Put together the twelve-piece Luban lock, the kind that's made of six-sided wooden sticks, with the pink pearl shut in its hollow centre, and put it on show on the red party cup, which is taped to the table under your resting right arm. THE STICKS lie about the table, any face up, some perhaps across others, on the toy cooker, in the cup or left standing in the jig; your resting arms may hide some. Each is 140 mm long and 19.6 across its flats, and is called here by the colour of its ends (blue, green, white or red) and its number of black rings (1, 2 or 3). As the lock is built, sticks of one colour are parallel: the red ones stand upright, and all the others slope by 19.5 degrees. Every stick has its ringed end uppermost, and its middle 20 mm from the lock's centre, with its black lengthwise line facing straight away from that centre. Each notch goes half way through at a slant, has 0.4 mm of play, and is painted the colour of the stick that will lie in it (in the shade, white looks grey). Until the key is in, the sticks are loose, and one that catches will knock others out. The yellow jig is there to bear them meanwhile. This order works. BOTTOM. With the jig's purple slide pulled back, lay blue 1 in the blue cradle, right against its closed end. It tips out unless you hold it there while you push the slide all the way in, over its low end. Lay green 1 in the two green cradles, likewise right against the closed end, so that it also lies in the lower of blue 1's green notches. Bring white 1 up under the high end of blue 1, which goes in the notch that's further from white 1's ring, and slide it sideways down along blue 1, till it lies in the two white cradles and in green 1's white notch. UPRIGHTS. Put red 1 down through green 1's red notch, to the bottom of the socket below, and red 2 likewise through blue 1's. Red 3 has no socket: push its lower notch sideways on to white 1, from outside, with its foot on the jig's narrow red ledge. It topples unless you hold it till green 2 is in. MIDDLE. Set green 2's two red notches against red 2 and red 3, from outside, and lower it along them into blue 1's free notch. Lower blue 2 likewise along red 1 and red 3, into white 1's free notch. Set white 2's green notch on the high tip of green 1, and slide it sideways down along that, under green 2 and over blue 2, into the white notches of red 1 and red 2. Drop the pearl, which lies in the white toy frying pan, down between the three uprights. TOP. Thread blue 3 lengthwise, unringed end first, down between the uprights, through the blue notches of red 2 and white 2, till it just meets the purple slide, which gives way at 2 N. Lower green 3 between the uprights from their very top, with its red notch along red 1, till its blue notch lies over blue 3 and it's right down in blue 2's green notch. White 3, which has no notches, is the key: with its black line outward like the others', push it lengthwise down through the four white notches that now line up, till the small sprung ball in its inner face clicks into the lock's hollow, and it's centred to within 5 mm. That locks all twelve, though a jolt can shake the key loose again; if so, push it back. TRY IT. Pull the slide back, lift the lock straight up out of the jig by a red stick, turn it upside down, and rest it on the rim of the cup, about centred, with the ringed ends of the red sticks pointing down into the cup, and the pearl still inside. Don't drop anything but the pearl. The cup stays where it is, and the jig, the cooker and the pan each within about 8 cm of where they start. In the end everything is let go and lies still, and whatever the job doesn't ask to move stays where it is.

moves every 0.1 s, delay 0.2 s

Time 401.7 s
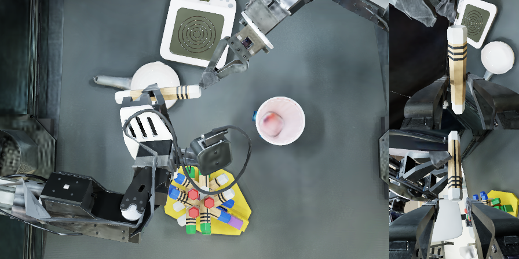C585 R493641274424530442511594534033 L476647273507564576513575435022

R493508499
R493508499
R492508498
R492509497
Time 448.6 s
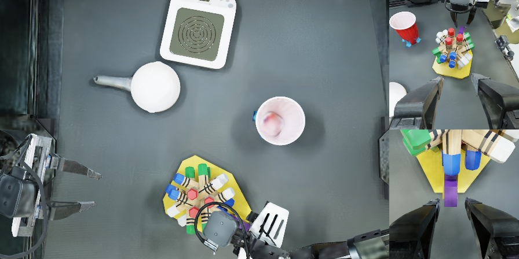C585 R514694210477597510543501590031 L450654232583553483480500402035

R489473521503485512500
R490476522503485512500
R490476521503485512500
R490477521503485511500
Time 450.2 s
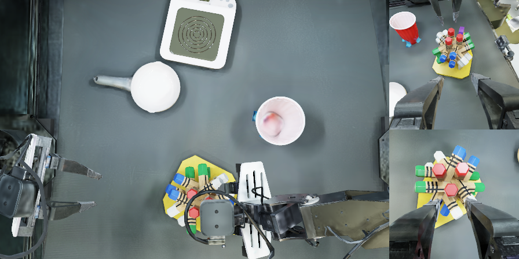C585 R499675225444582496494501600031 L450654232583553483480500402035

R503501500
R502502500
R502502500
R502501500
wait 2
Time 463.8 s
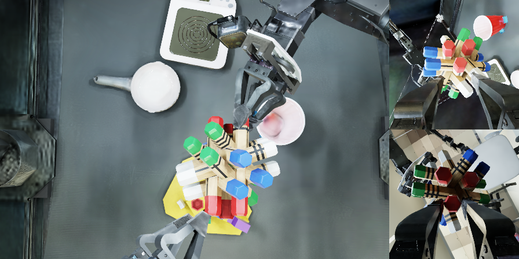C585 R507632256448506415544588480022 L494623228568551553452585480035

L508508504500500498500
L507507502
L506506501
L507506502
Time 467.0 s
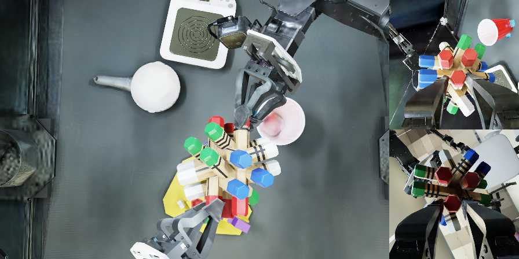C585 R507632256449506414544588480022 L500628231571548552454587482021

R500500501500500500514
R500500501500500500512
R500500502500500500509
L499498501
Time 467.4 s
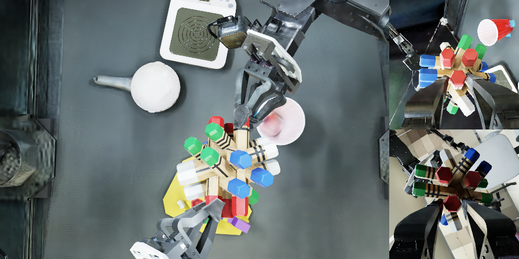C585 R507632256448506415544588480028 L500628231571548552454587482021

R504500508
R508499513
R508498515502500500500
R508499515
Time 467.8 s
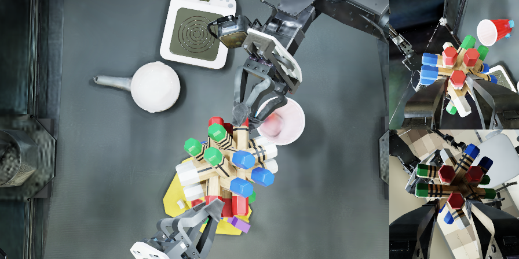C585 R507632256449505414543588479032 L499629231571548552454587482021

R507501513 L499498501
R506501511
R506501510
R506502509
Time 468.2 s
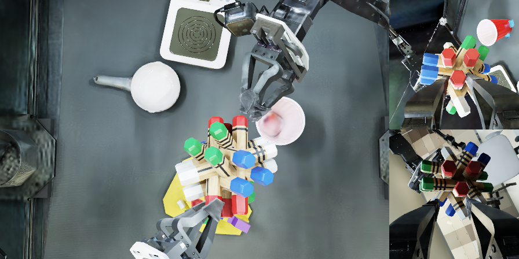C585 R510631261448505415543588480032 L499629231571548552454587482021

R505501509
R505501509
R503502506
R502503503500500498500
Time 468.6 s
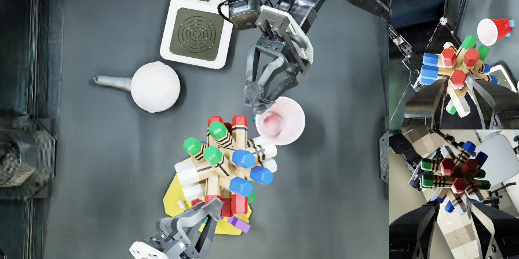C585 R511630263448505415542588480032 L499628232571548552454587482021

R501503502
R501503502
R501503502
R501503502
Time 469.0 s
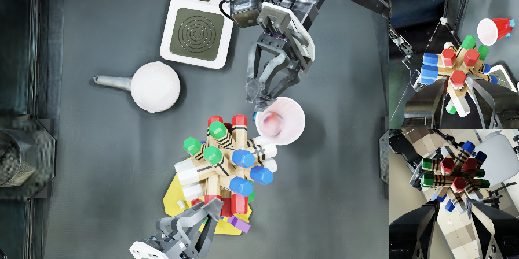C585 R511630264448505415543588480032 L499628232571548552454587482021

R501502501
R501501502
hold
hold
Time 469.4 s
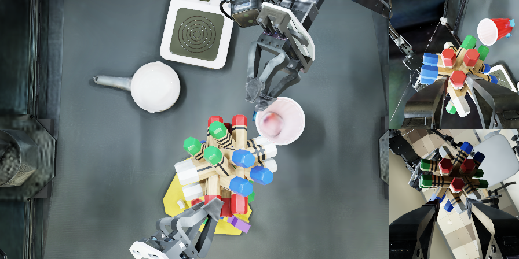C585 R512631264448506415544588480032 L499628232571548552454587482021

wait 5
R506502495507499503505 L500501506494499502490
R512505491515499506505 L500502510488499505490
R517505488520499509500 L500501514484498506490
R519504486521499509500 L500497517482497504490
R519505485520498509500 L499499517481497504490
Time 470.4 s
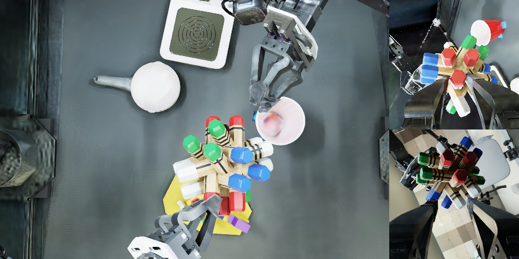C585 R514633263449513415540591490037 L499630233568555549450583475021

R519506485520498509500 L499502516481498504490
R519507485520498508500 L501504516481498504490
R519508485521498508500 L503505515481499504490
R519508484521498508500 L505504513480499503490
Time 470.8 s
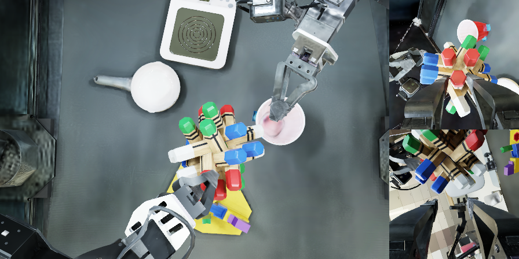C585 R520634259449528419529595514037 L497633240561569539447572456021

R518508484520498508500 L507503511480499501490
R518509484520498508500 L510502509479499500490
R518510484520497508500 L512502507479500499490
R517510483520497508500 L517503508479500498490
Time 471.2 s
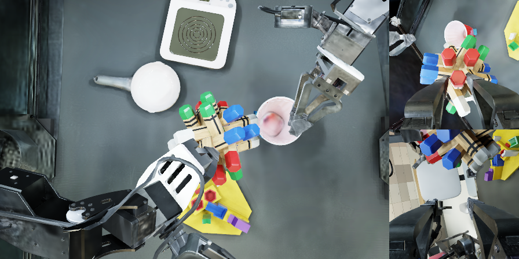C585 R526636256446542427518590539037 L498636246556579524445558440021

R517510483520497508500 L520506508479500498490
R517510484520497508500 L525507509479500497490
R517510485520498507500 L527507510479499497490
R517511485520498507500 L531509513480498496490
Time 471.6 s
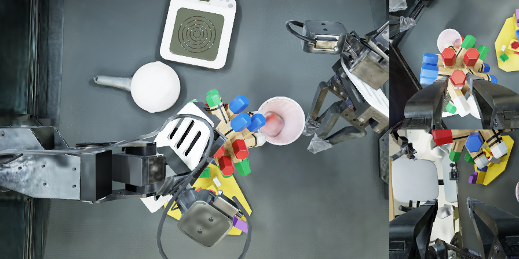C585 R533638251442553438507579561037 L501637251557582506446543428021

R516512485520497508500 L533508515480498494490
R516513486520497507500 L534510515480498494490
R516513486520498507500 L536512515480497494490
R516512486520498507500 L537514513480497493490
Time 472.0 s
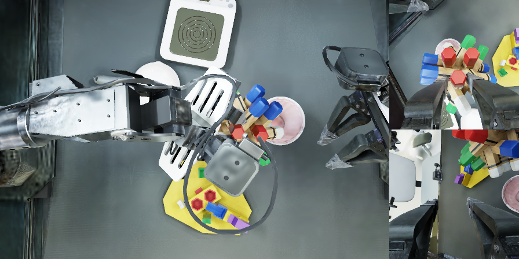C585 R539639247437560451497561579037 L509642257560580491450528418021

R516513486520497507500 L537514512480497492490
R515513488519498506500 L535513511481497492490
R513513489517498505500 L532511510483497492490
R509512491512498503500 L526507507486498493490
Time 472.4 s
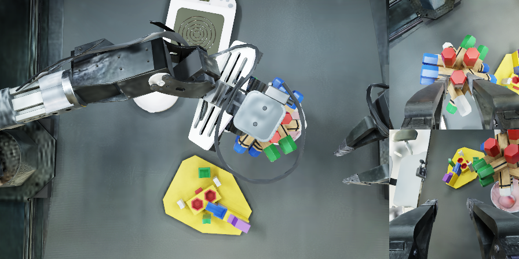C585 R545641242431564466489538592037 L519648263564573478454513412021

R509512493512499503500 L520506504489499494490
R509512494512499503500 L516506501492499495490
R508512493512498503500 L513506501494499495490
R505511495508499501500 L510504500495499496490
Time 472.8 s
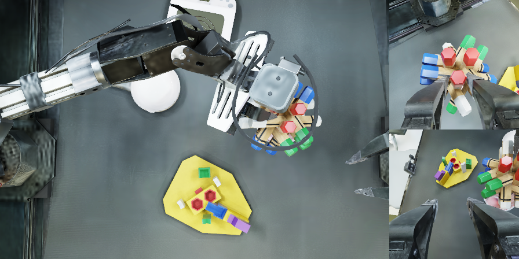C585 R550642238427564476486520597037 L526654266568567471457504410021

R503511497506499500500 L507507500495499498490
R502511499506500500500 L505507499496500498490
R502511498506500500500 L505509499496500498490
R501510497506499500500 L505508499496499498490
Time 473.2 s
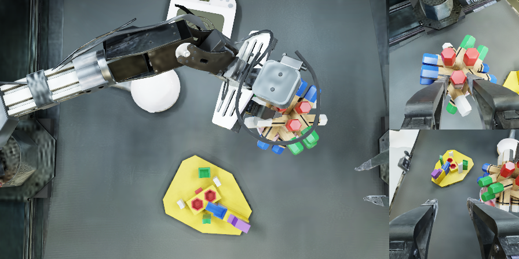C585 R553643236424563481484510598037 L528656267570565470457503410021

R501511497507499500500 L505509499496499499490
R500510499506499500500 L504507499496499499490
R499509498504498499500 L504504499496500498490
R497508501 L504502499496500498490
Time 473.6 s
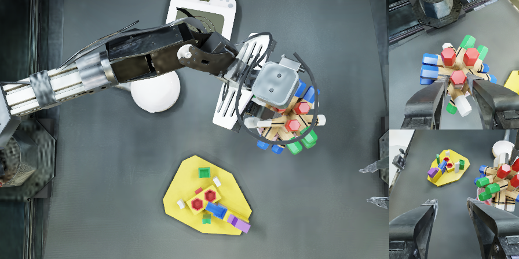C585 R555644235423562485483503599037 L528658267570565470458503409021

R497508501 L504500499496499498490
R497508501 L504500498496499499490
R497508501 L504500498497500499490
R497507500 L504499498
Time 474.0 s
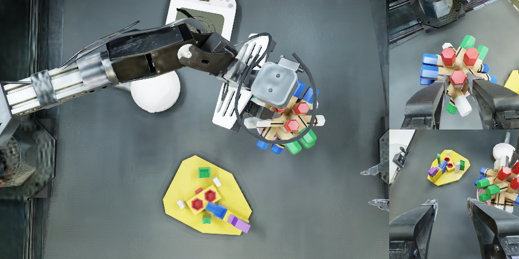C585 R555644235423562485482501598037 L528659267570564469457502410021

R497504500 L503498499
R499502500 L502497500
L502496501
L501496500
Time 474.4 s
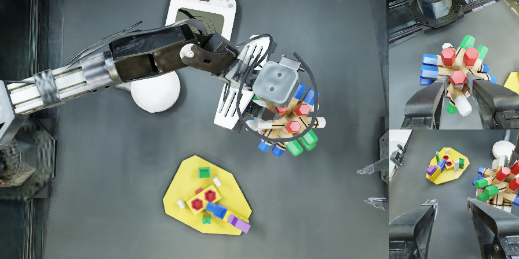C585 R554646235424563486482500598037 L528660266570564467458500409021

L501499501
hold
hold
hold
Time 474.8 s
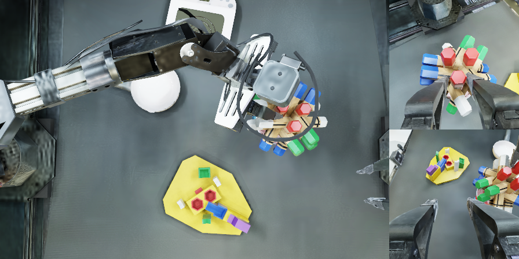C585 R554646235424563486482500598037 L529659266570563467458501409021

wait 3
L500503500499501499490
L500506501
L499508502498501499490
L498512502
L497515501497501501490
L497515501497501501490
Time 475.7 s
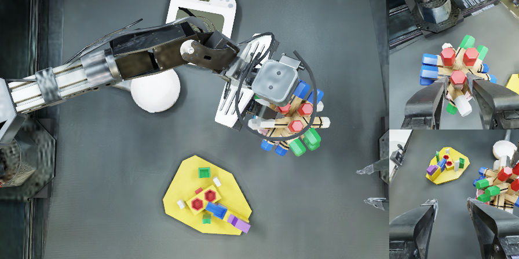C585 R554646235424563486482501598037 L529659266571561466455502410021

L497511501
L497508500
L497506500
L497507499
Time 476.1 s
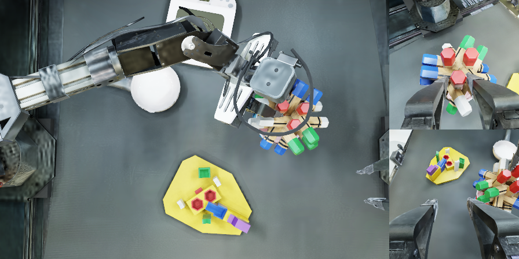C585 R554646235424563486482501598037 L529662267571560464454501411021

L497507498
L497507498
L498504499
L498503499
L499502499
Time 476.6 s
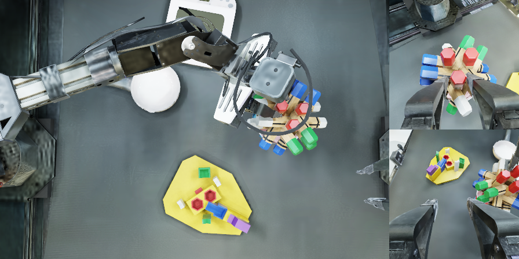C585 R554646235424563486482501598037 L529663267571560464454500411021

hold
hold
hold
hold
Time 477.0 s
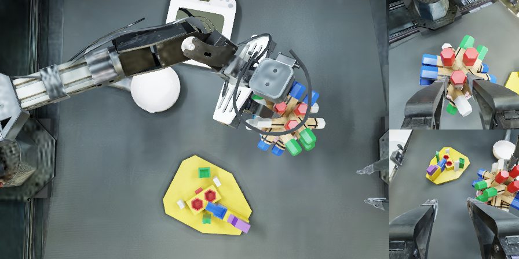C585 R554646235424563486482501598037 L529663267570561463454499411021

L500501500
L500502500
L499504500
L500504500500500499490
L500504500
L500505501
L499504501
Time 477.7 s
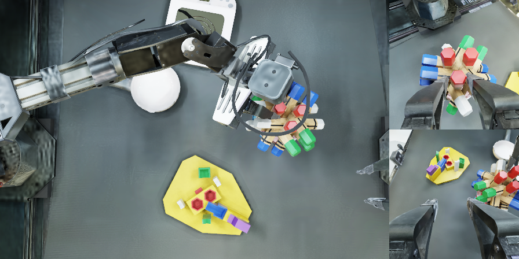C585 R554646235424563486482501598037 L529664266571560463454499411021

L499503501
L499503502
L499503502
L499503502
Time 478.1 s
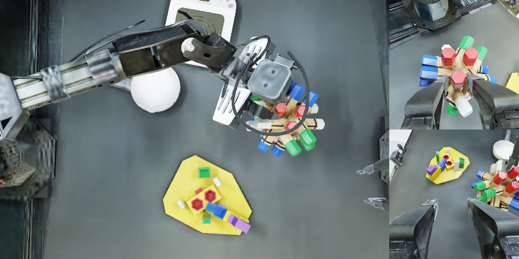C585 R554646235424563486482501598037 L529665266571559463454499411021

L499503502
L499503501
L499502501
L499502501
L499502501
L499502500
hold
L500500500
L500500500
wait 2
L500501501500500500514
L499501501500500500511
L500501500500500500508
L501498498
L502497498
L502498498
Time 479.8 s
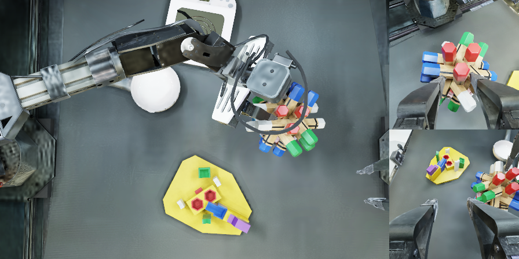C585 R554646235424563486482501598037 L528666267571560463455499411031

L502497498
L501497498
L501498498
L501498498
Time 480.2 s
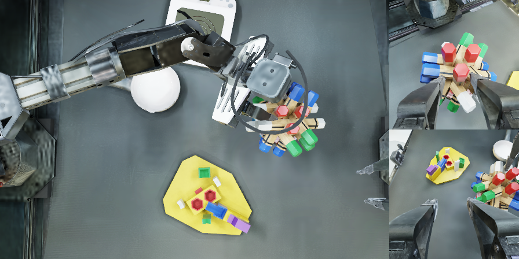C585 R554646235424563486482501598037 L528666267571560463455499411031

hold
L499497500
L499496500
L492489504
L485484507
L480478511
L478476514
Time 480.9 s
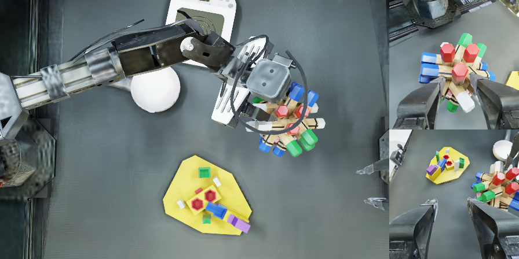C585 R554646235424563486482501598037 L528665267571560462454498411031

L478475513
L479472511
L480470509
L481469507
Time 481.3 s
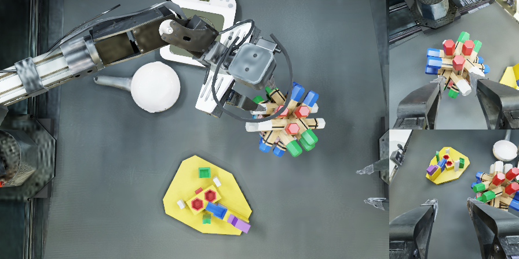C585 R554646235424563486482501598037 L521657271571560463454499411031

L488480505
L495490504
L499498502
L499497502
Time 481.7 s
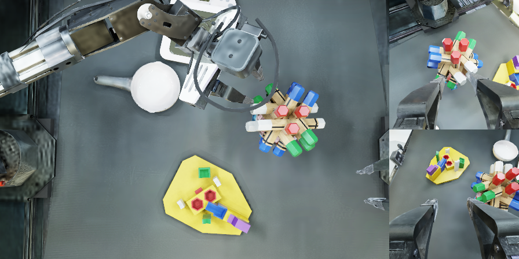C585 R554646235424563486482501598037 L516651273571560462454498411031

L499497501
L498497501
L499498501
L498497501
L498497501
L499498500
L499498501
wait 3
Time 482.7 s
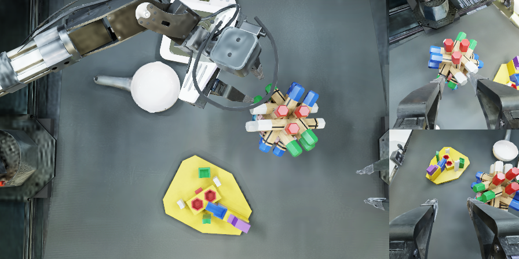C585 R554646235424563486482501598037 L516650273571560463454499411031

hold
hold
hold
hold
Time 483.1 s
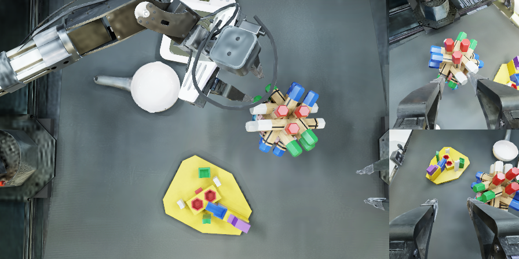C585 R554646235424563486482501598037 L516650273571560463455499411031

hold
hold
hold
hold
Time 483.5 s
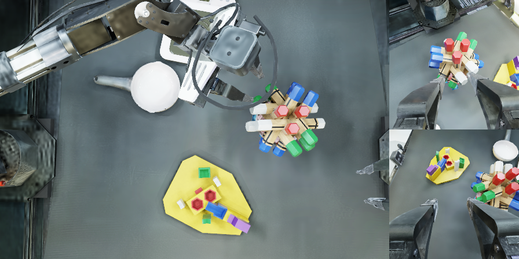C585 R554646235424563486482501598037 L516650273571560463455499411031

L500502499
L500500499
hold
hold
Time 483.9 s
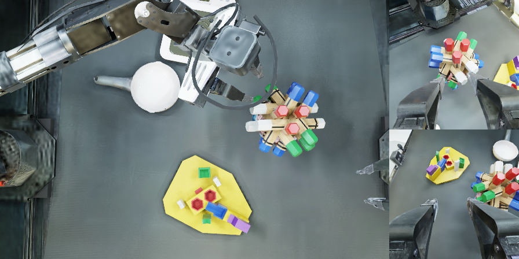C585 R554646235424563486482501598037 L516650273571560463455499411031

done
